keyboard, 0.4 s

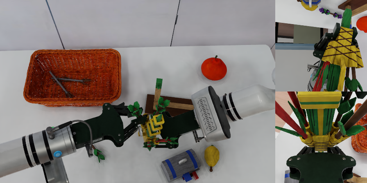R 26 596 217, -80 60 -8, -24 -20 95, 24. L 2 484 219, 91 14 38, -38 0 92, 13. Camera 764, 0 87 50, 100 0 0

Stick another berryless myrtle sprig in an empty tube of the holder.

R> x24 L> a23 s8 x1
